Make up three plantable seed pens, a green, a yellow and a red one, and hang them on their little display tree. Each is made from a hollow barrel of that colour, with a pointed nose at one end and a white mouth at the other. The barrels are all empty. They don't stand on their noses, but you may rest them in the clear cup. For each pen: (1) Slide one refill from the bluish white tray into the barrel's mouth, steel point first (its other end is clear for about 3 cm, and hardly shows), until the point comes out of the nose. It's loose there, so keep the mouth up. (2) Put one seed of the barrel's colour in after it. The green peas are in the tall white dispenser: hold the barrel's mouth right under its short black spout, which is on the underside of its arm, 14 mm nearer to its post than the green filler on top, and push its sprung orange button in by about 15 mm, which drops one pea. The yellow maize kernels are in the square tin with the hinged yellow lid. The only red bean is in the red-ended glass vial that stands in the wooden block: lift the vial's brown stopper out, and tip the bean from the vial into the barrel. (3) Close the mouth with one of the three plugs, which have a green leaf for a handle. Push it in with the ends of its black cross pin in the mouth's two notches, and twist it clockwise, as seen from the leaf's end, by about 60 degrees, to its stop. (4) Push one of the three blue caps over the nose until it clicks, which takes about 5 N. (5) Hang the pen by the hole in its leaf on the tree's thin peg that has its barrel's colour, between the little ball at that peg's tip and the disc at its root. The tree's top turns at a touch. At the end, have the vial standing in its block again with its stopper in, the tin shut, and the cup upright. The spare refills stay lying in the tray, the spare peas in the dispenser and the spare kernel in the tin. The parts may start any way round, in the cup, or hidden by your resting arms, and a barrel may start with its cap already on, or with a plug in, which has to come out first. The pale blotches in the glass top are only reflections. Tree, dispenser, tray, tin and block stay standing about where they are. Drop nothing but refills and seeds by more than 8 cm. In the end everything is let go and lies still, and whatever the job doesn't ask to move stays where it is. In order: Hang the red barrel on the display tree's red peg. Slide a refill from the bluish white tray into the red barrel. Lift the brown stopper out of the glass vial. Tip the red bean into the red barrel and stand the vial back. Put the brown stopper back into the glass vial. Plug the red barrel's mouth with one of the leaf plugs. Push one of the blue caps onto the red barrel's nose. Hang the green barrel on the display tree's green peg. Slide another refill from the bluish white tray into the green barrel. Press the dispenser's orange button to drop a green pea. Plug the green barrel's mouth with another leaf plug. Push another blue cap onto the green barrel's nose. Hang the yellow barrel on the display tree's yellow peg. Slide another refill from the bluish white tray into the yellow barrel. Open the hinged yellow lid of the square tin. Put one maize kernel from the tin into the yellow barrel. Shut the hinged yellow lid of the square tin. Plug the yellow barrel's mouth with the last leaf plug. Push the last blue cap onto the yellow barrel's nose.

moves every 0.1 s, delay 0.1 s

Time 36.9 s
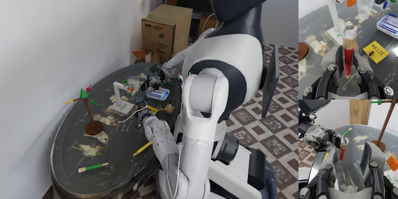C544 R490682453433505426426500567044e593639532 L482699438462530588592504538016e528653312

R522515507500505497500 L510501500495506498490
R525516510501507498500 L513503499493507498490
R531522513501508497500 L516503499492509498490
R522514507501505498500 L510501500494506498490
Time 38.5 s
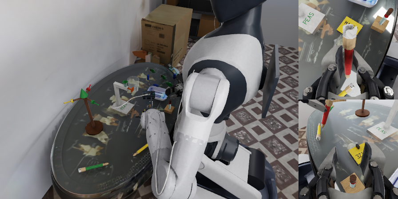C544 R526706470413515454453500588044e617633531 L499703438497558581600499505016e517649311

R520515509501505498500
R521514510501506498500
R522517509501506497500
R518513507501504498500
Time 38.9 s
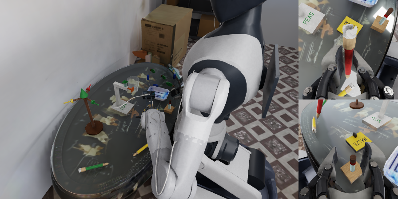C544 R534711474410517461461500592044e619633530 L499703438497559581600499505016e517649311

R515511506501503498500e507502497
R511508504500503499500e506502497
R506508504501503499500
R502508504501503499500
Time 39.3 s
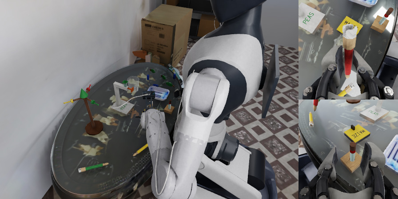C544 R539715476408519465464500593044e621634529 L499703437497559581600499505016e517649311

R501508503
R501508502500502499500
R501508502501503499500
R501507501501503499500
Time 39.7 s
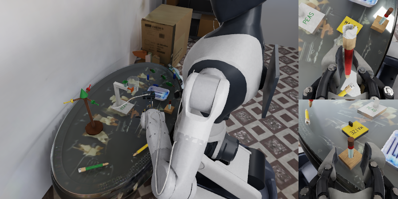C544 R539718477407520468467499595044e620635529 L499703437497559581600499505016e517649311

R502505501
R501503501
hold
hold
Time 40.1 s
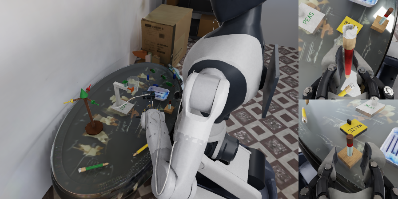C544 R539720478407521470469499595044e620637529 L499703437497559581600499505016e517649311

hold
hold
R493502498500500500486
R487503496500500500486
R484502496500500501490
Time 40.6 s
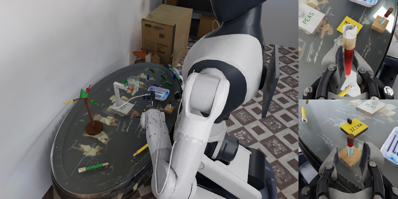C544 R538721477407521470469499595036e619637528 L499703437497559581600499505016e517649311

R488501499
R490501499
R491501499
R491501499
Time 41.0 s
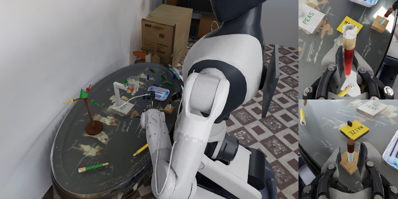C544 R534721476407521470469499595030e617640528 L499703437497559581600499505016e517649311

R491501500
R491501499
R492500499
R494500500
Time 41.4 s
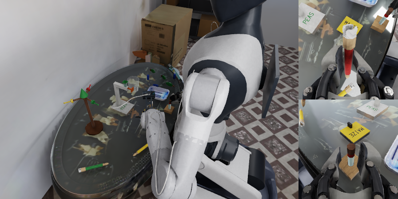C544 R531722475407521470469499595030e616641528 L499703437497559581600499505016e517649311

R497500501500501500470
R498500502500500500470
R499499501500500500482
R499499501501500500487
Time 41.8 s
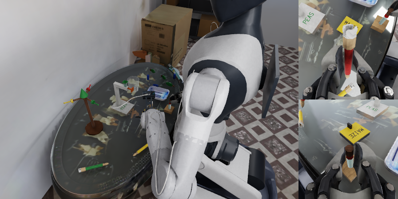C544 R530722475407521470469500595014e616642528 L499703437497559581600499505016e517649311

R499499501501500500487
R499499501500500500487
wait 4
R499490501
R499481501
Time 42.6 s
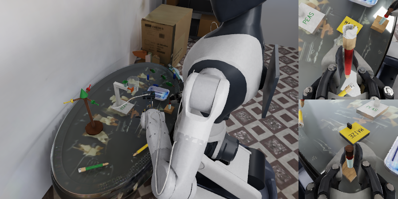C544 R530722475407521470469500595014e616641528 L499703437497559581600499505016e517649311

R497480501503499496490
R495484502506499491490
R492485503508499488490
R490488503510498486490
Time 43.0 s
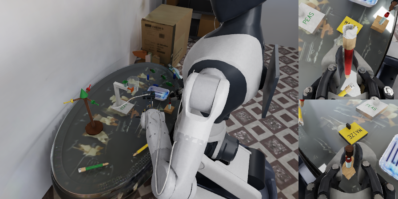C544 R530717476410533471468497595014e619633530 L499703437497559581600499505016e517649311

R489489504510497486490
R488490504510497486490
R488493504510497486490
R488494503510496486490
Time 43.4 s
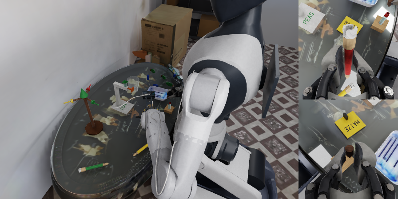C544 R527715478422557474463491592014e621626531 L499703437497559581600499505016e517649311

R488496503510496486490
R487497503510496486490
R487499502509496485490
R486500503509496485490
